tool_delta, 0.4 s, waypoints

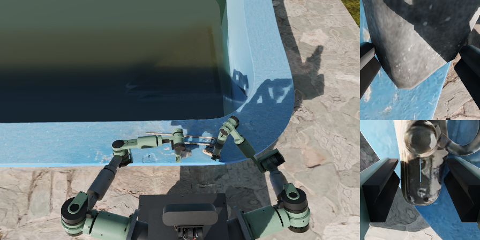R 250 1350 522, 1 100 -1, 44 1 90, 39. L -3 1349 518, -1 100 1, 16 1 -99, 63. Camera 1388, 1 87 50, 100 -1 0

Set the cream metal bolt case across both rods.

R505506498501499517496 L487488495499496483496
